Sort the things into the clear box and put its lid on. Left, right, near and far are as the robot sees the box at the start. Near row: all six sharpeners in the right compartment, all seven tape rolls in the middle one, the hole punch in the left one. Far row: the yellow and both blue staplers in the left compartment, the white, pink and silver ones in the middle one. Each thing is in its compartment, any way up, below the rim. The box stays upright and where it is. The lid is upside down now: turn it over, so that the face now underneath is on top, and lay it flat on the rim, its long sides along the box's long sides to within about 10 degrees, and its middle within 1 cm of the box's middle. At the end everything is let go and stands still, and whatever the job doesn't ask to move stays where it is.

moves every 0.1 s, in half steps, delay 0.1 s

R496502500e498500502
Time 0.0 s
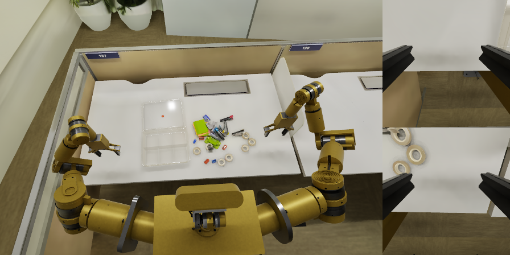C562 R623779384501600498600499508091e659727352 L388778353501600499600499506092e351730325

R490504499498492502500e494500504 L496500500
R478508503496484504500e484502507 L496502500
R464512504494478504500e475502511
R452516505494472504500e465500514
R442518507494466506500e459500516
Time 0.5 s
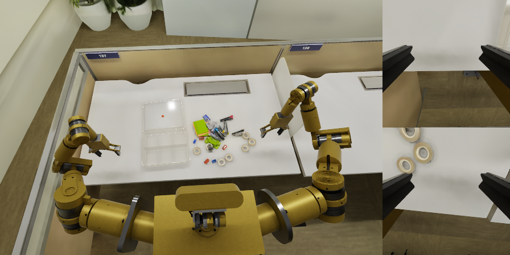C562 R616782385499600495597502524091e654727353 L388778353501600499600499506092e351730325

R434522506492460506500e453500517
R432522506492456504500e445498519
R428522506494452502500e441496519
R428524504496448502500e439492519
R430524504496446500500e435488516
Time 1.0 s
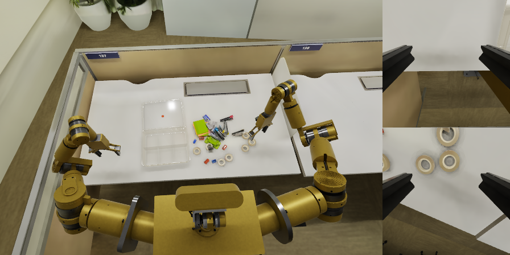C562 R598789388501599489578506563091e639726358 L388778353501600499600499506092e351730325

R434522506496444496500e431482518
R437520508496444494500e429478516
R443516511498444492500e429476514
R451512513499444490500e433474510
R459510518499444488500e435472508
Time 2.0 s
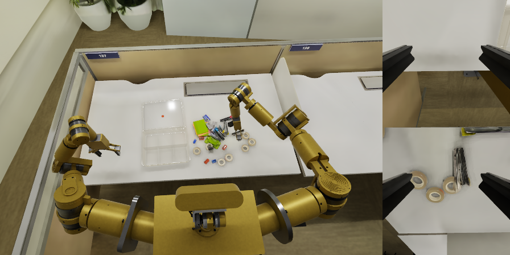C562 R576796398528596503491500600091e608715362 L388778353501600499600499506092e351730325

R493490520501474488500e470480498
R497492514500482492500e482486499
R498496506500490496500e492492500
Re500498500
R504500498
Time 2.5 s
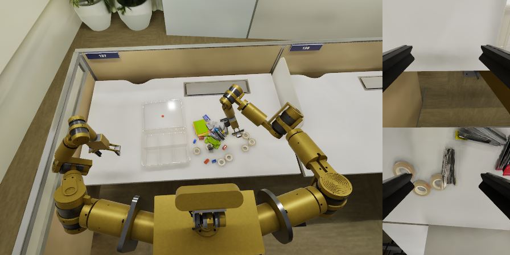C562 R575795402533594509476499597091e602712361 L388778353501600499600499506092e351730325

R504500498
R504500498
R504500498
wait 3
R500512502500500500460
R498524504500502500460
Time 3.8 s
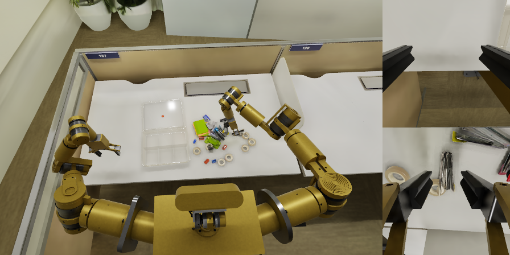C562 R575802404534594508477500597044e600714360 L388778353501600499600499506092e351730325

R502528500
R502528500500502500500
R504526500
R504528498
R504526498
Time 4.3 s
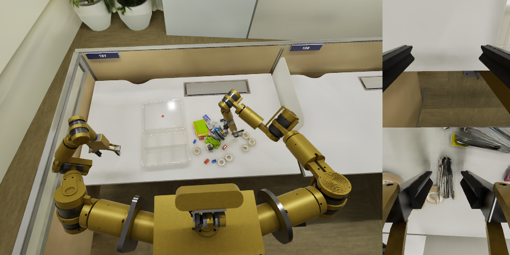C562 R575809404533594508478499597044e599716359 L388778353501600499600499506092e351730325

R504514498
R502504498
R500502498500500500460
R500500500500500500460
R500500500500500500469
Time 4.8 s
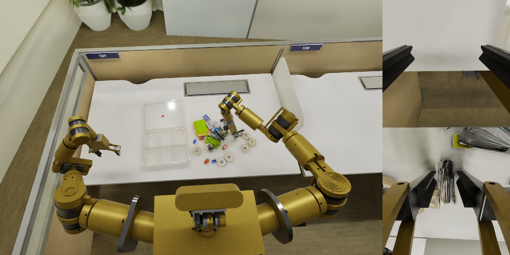C562 R575811404533594508478499597022e599717359 L388778353501600499600499506092e351730325

R500500500500500500479
R500500500500500500479
R500500500500500500479
R500474500
R502448500
R500436504
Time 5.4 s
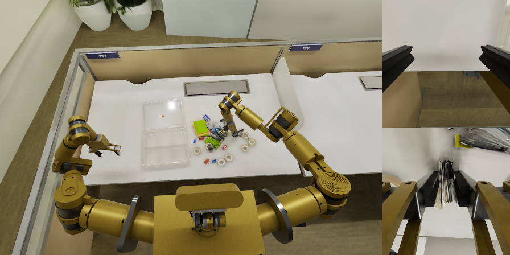C562 R575808403534594508477500597022e600716359 L388778353501600499600499506092e351730325

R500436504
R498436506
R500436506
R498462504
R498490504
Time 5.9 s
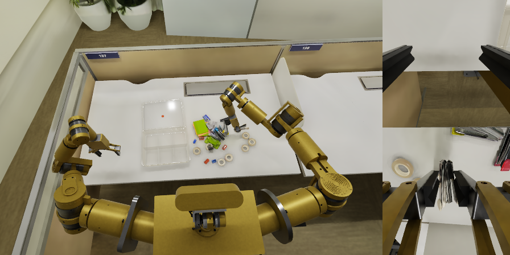C562 R576792404534594508478499597014e601710362 L388778353501600499600499506092e351730325

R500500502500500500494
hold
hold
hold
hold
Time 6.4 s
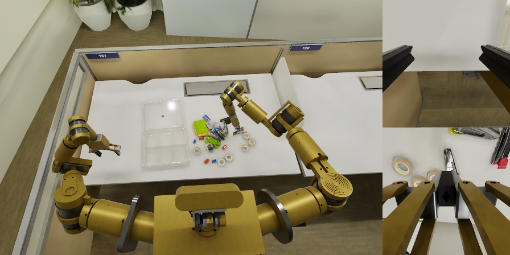C562 R576791404534594508478499597000e601709362 L388778353501600499600499506092e351730325

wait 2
R502508500500496502540
R502516502500494502540
R506520504498494502538
R504518502498494504519
R504512502500496502506
R506514502500496500500
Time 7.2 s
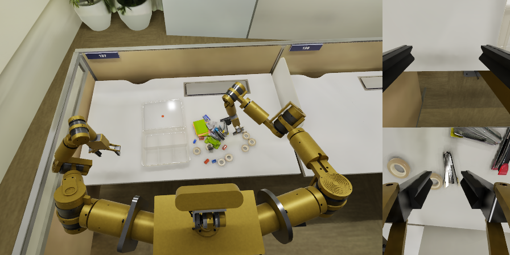C562 R576795405531595509473500596044e604711362 L388778353501600499600499506092e351730325

R504516502500494502500
R504518502498492504500
R506520502498492502500
R506514502
R504512500500496502500
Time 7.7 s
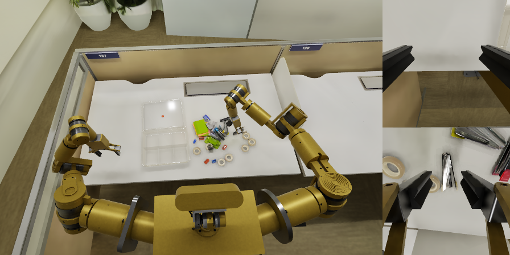C562 R576799406528595510467500594044e608714362 L388778353501600499600499506092e351730325

R504516502500494504500
R506520502498494502500
R506520502498494502500
R504512502
R506514500500498500500
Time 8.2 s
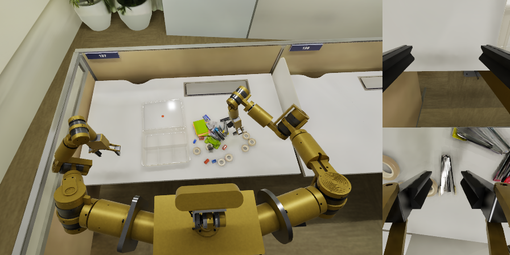C562 R577803406525596511462500593044e611717362 L388778353501600499600499506092e351730325

R502516500500496502500
R504520500
R506520502500496500500
R504512500
R504512498
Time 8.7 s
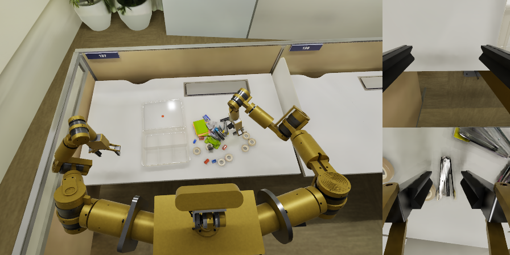C562 R577807407524596511459499591044e612719361 L388778353501600499600499506092e351730325

R502516500
R502518500
R502516500
R504514500
R502508500
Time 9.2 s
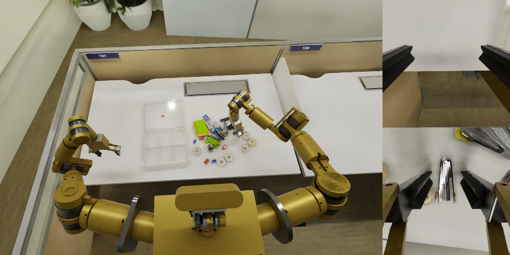C562 R578811407524597512459499591044e613720361 L388778353501600499600499506092e351730325

hold
hold
R500500498498500500460
R502502500500500500460
R500500500500500502468
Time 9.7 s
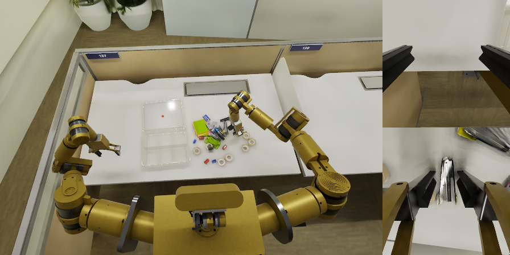C562 R578812407524596511458500591024e613720361 L388778353501600499600499506092e351730325

R500500500500500500477
R502500500500502500477
R502500500500500500477
R500492500
R498484498
R500482502
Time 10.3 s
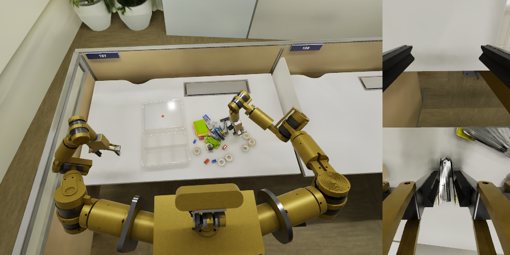C562 R578811406524596511458500591024e613720361 L388778353501600499600499506092e351730325

R498480502
R500480502
R500484502
R500492502
hold
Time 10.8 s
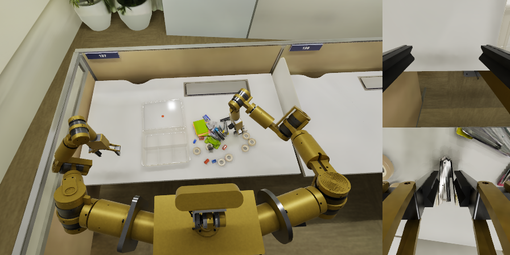C562 R578807407524596512458500591024e613718362 L388778353501600499600499506092e351730325

hold
hold
R500472500
R500442500
R498430504
R498430504
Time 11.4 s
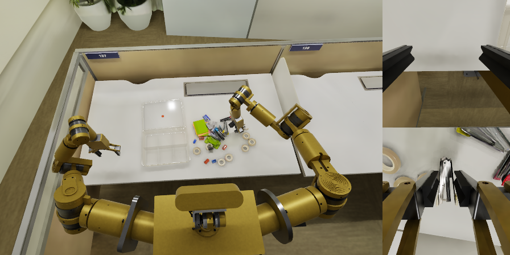C562 R578797406524596511458500591024e613715363 L388778353501600499600499506092e351730325

R498460506
R498488506
hold
hold
R492504494498494498490e492502498
R471518476496480492490e466510492
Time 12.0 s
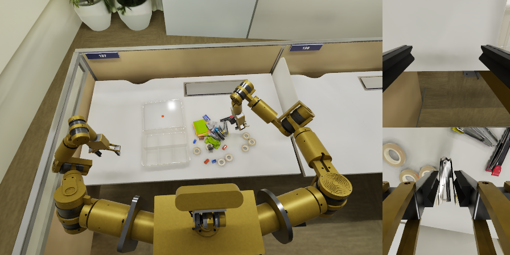C562 R578792407524596512458500591024e611712363 L388778353501600499600499506092e351730325

R440532455497462484490e435518482
R414538433497444478490e408524469
R392536418497432474490e388526454
R377530409500424472490e379524439
R365518402503420474490e378520427
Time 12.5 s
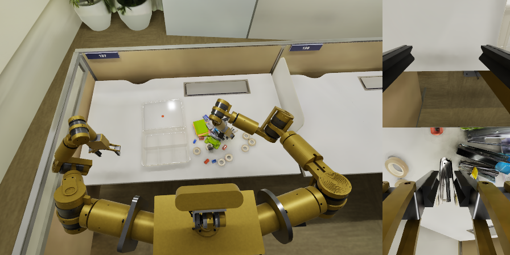C562 R556800391535590527419515556024e590716354 L388778353501600499600499506092e351730325

R365504402505422476490e386514419
R367490406507428480490e399506416
R383482415509440484490e416500423
R410480433509456488490e437496436
R444486457506474494490e464496462
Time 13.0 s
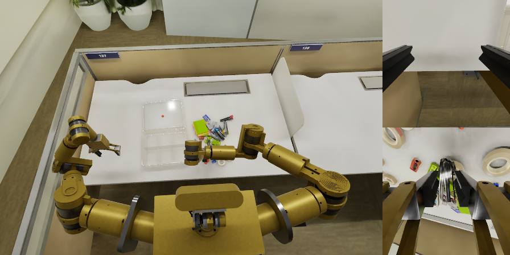C562 R526796371525580554404529502024e568720337 L388778353501600499600499506092e351730325

R478508469498494498490e475468489
R495506490500502494490e474446503
R496502496500504494490e474440507
R496500498502504494490e474440507
R496500498502504494490e474440507
R496500498502504494490e474440507
R496500498502504494490e474440507
R496500498502504494490e474440507
R496500498502504494490e474440507
R496500498502504494490e474440507
R496500498502504494490e474440507
R496500498502504494490e474440507
R496500498502504494490e474440507
R496500498502504494490e474440507
R496500498502504494490e474440507
R496500498502504494490e474440507
R496500498502504494490e474440507
R496500498502504494490e474440507
R496500498502504494490e474440507
R496500498502504494490e474440507
R496500498502504494490e474440507
R496500498502504494490e474440507
R496500498502504494490e474440507
R496500498502504494490e474440507
R496500498502504494490e474440507
R496500498502504494490e474440507
R500500500500500500490 L516502505498500498500e506502504
L559510517496500492500e527504520
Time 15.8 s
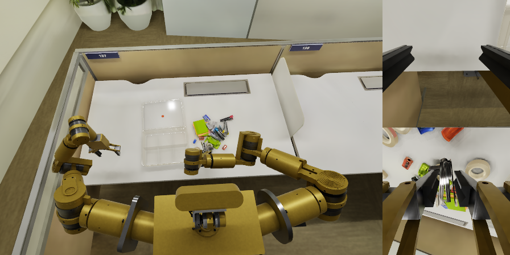C562 R523797367522581555404528497024e567726332 L388778353501600499600499506092e353731326

L614520533495502484500e554510537
L666526543491502477500e581510553
L710528548489502477500e609506562
L740526544491504477500e631498565
L752522538495504482500e645490558
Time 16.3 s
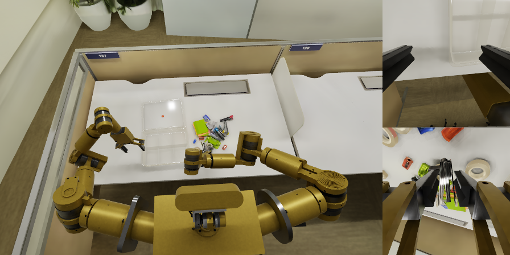C562 R523797367522581555404528497024e567726332 L435785365521597491598480507092e375731337

L757520531497504486500e657478551
L753516520503504488500e662468537
L736512513508502492500e659462519
L712508510512504497500e652458507
L684502506516504497500e635456494
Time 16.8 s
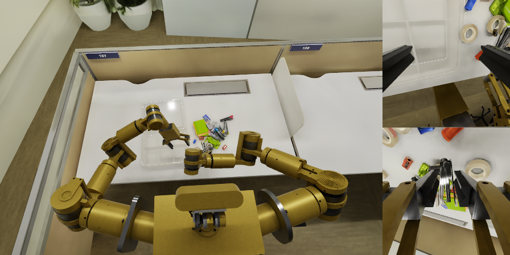C562 R523797367522581555404528497024e567726332 L492790371530595493595471506092e409726346

L648496502516504497500e607462486
L606494502514504499500e579470484
L562494502508502498500e547482489
L524496497e518492495
L504498498
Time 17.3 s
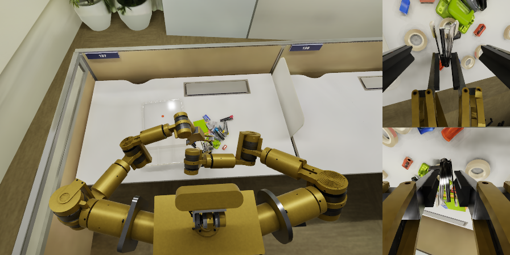C562 R523797367522581555404528497024e567726332 L522790372532595503595468501092e432718343

hold
hold
hold
R496488500 L500500500500500500462
R494478500500498502490 L500500500500500500462
R496486500 L500500500500500500473
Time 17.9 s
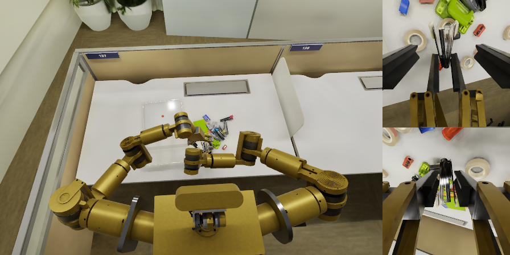C562 R523795367521581554404528497024e567726332 L522790373532595503595468501062e432718344

L500500500500500500493
Le498490504
Le498490504
L498500504
hold
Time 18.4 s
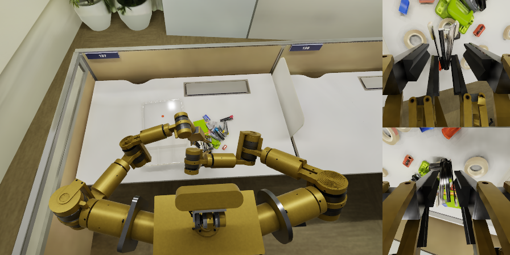C562 R523795367521581555404527497024e567725333 L522790373532595504595468501053e432717344

hold
hold
L502512500500498504500
L506522500500496508500
L508526500500496506500
L510526501
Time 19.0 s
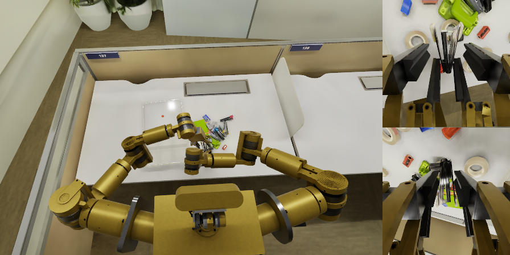C562 R523795367521581555404527497024e567725333 L522793373529596504596471503053e434716343

L504516498e504490502
L500504498e500488504
L496504502500500502460
L500500500500500500460
L500498500500500500460
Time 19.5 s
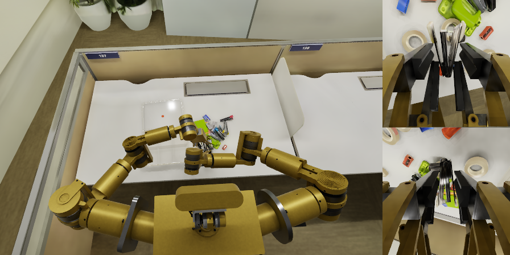C562 R523794367521581555404527497024e567725333 L523796373528596504596472504030e436716343

L500500500500500500471
L500500500500500500471
L500500500500500500471
R500502500500500500518
R500502500500502500518
R500500500500502500516
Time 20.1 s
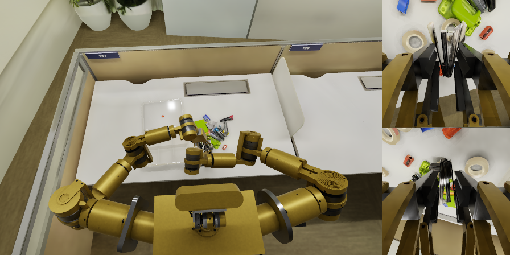C562 R523794367522581554404527497036e567725333 L523796373528596504596472504030e436716343

R500500498500500500505
hold
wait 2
R496490494498498504500
R493482488496496508500
R495480488496496508500
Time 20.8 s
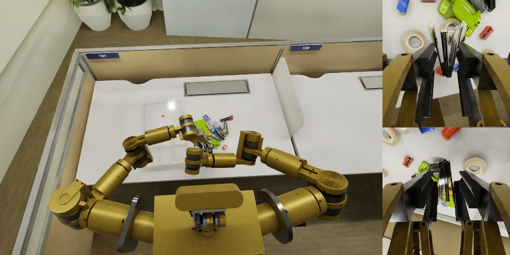C562 R522793366519582554403525495039e568725333 L523796373528596504596472504030e436715343

R496482492498496508500
R494484492498496506500 Le496484508
R496486492498496506500 Le496480508
R496488496 L496498508
R502490496
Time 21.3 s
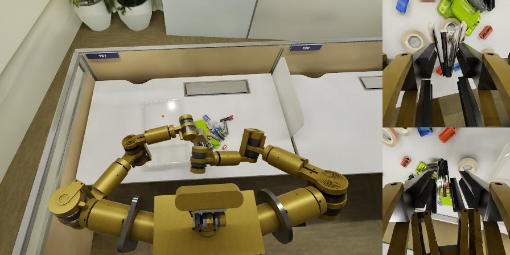C562 R521789363512585552402519491039e570725336 L523795373528596504596472503030e435714343

R506490494
R506492494
R504494498
R500476500e495476512 L500478500e497470510
R500456500e491462516 L500456500e497456514
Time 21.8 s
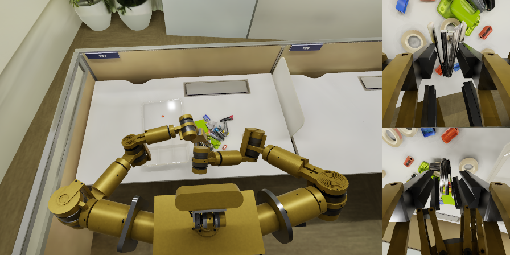C562 R522786361512585551402519491039e570724337 L524794372528596503596472504030e435712344

R498466506 L498468508
R498490504 L500490504
hold
hold
L465504524498498504490e488502505
L376508575495494512490e451512517
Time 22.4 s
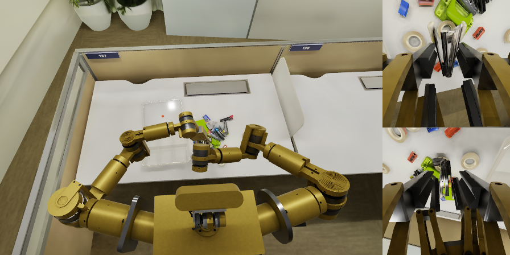C562 R522782362512584552402519491039e569720339 L521790375527596504596473503030e430709347

L275514611491488522490e408522527
L222518600485484523490e386526526
L234518559481486519490e387526516
L320514526485490511490e423518508
L427506508494494504490e468508502
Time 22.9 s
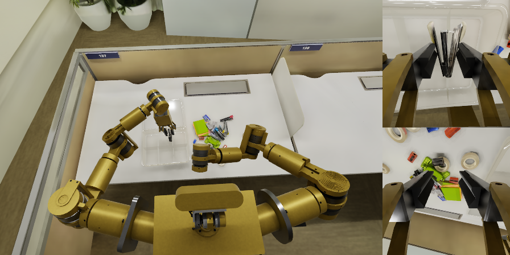C562 R522781362512584552402519491039e569720339 L460793396509599495599492513030e412713351

L488502501
hold
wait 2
R502506500498504502500e504502502
R508520500492512506500e513504511
R516538501485522511500e525504521
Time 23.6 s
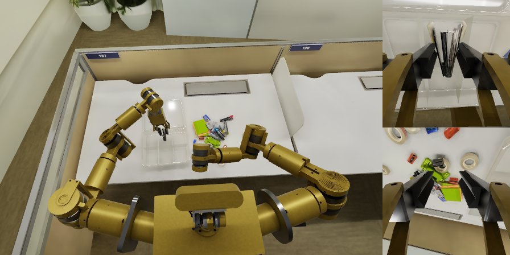C562 R523783362512586549402517494039e571721340 L459793396509599494599492514030e409713351

R522550501481534517500e538506530
R526554499475544519500e546506535
R526552495471550520500e552504537
R522546495471556520500e556504537
R516536497473558520500e554502533
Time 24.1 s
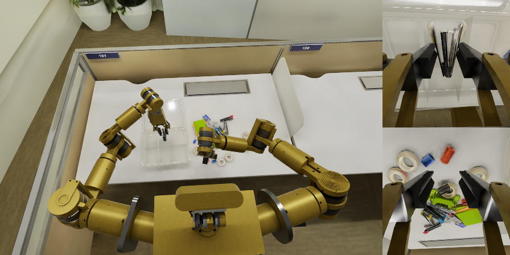C562 R527797359509597521406502534039e582722348 L459793396509599494599492514030e409713351

R510526497475554519500e554502531
R508516502477548515500e547500525
R506508504483538511500e537500518
R504502504490522507500e523500511
R502500502496508502500e510500505
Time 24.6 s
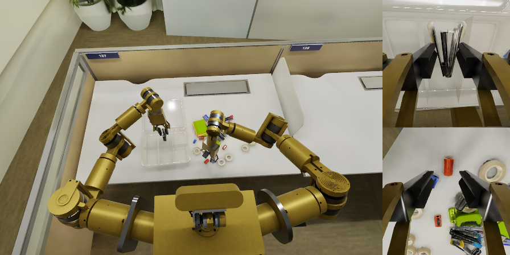C562 R528801357500600501426500567039e592722354 L459793396509599494599492514030e409713351

hold
hold
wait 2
R496508498 L500512500500500498490
R492516498 L502524500498502498490
R492516494 L502526500
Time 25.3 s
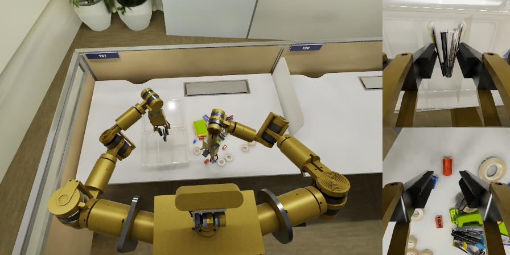C562 R527802358500600500427500569039e593723354 L459795396510599493599491513030e409715351

R494518494 L500526500500502498490
R494520496500502500500 L502528498
R496518496 L498528496498502498490
R496518496 L498526496
R498520496 L500528498
